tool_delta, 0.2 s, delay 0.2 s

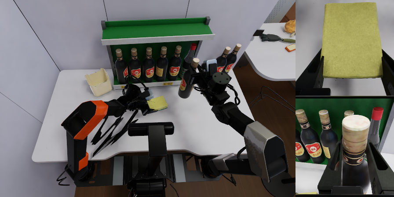R 215 519 504, -25 9 96, 97 3 25, 28. L 52 758 439, 78 55 28, 34 0 -94, 64. Camera 838, 2 84 54, 100 -2 0

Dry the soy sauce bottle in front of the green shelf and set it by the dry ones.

R484608494476513499472 L466505418509516496460
